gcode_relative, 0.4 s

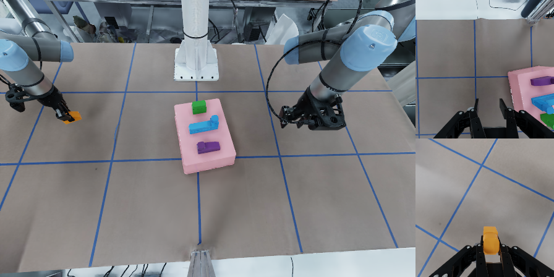R 431 -552 124, 4 -7 -100, -89 -46 0, 31. L 580 318 273, 0 -1 -100, -2 -100 1, 54. Camera 861 -12 789, -42 6 -91, 5 100 5

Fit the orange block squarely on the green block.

T1 G91 G1 X-18.0 Y107.5 Z48.8 A0.9 B-1.4 C-1.9 S0.2
T2 G91 G1 X0.0 Y0.0 Z0.0 A0.0 B0.0 C0.0 S54.3
